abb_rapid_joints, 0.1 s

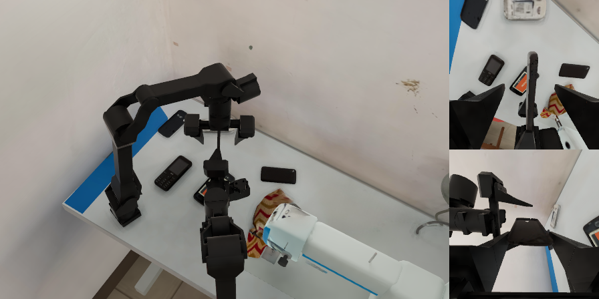R joints 57 107 29 78 7 87, 264 133 152, 65 76 1, 4 -3 -100, 66. L joints -10 99 87 -80 0 -59, 303 177 158, -2 0 -100, 76 -65 -2, 86. Camera -138 -379 1133, 37 44 -82, 77 -63 0
T_ROB_R: MoveAbsJ [56.5,106.6,29.5,77.7,7.1,87.2], vmax, fine, tool0;
T_ROB_R: g_MoveTo 66.0;
T_ROB_L: MoveAbsJ [-9.6,98.8,87.2,-79.5,-0.1,-59.5], vmax, fine, tool0;
T_ROB_L: g_MoveTo 86.0;

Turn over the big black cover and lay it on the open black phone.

T_ROB_R: MoveAbsJ [55.9,106.5,29.4,77.4,5.5,118.9], vmax, fine, tool0;
T_ROB_R: g_MoveTo 62.6;
